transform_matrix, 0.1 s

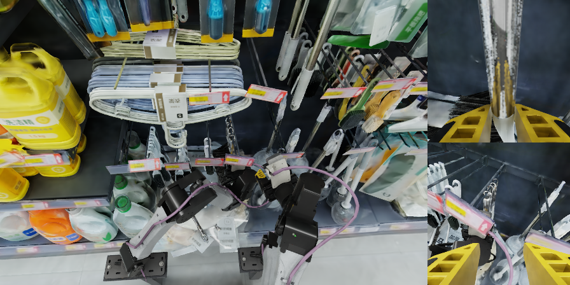R 192 -212 585, 91 21 -36, 31 -92 24, 43. L 379 -141 370, 99 9 -10, 10 -99 10, 21. Camera -161 -26 1245, 57 -3 -82, -6 -100 0
right matrix: 0.279 0.306 0.910 0.192 0.327 -0.922 0.210 -0.212 0.903 0.239 -0.357 0.585; gripper: 0.043
left matrix: 0.093 0.104 0.990 0.379 0.105 -0.990 0.094 -0.141 0.990 0.096 -0.103 0.370; gripper: 0.021

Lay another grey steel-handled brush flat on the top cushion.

right matrix: 0.279 0.308 0.910 0.192 0.327 -0.921 0.211 -0.212 0.903 0.239 -0.358 0.585; gripper: 0.044
left matrix: 0.097 0.094 0.991 0.373 0.122 -0.989 0.082 -0.143 0.988 0.113 -0.107 0.374; gripper: 0.000
